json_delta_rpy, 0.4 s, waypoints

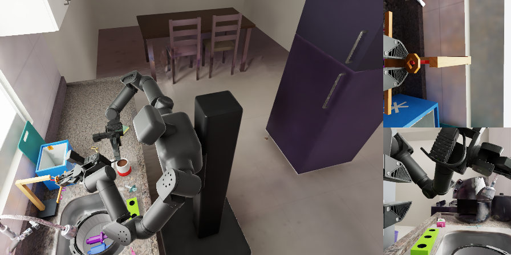R 278 -179 188, -3 100 0, 1 0 -100, 31. L 545 -75 215, 90 -8 -42, -9 -100 1, 14. Camera 96 690 1164, -19 -70 -69, -96 26 0

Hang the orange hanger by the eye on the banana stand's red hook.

{"right": {"position": {"x": -0.2, "y": 0.3, "z": -0.1}, "rotation": {"roll": -0.2, "pitch": -0.2, "yaw": 0.4}, "grip": 0.30}, "left": {"position": {"x": 4.7, "y": 1.2, "z": -3.9}, "rotation": {"roll": 0.6, "pitch": -0.1, "yaw": -0.3}, "grip": 0.00}}
